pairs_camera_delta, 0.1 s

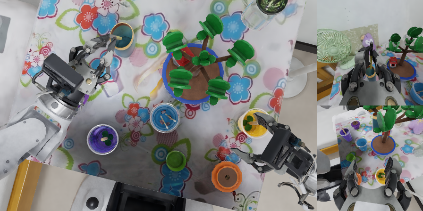R 187 59 665, -75 -45 48, 56 -82 10, 84. L -96 -129 606, 63 -77 -9, 77 63 11, 4. Camera 849, 2 -6 -100

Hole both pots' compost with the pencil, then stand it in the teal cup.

R: position x=+0 y=+0 z=+0 rotation rx=-0.1 ry=+0.0 rz=-0.1 grip=+1 | L: position x=+0 y=-2 z=+5 rotation rx=+0.6 ry=+0.2 rz=+0.0 grip=-4
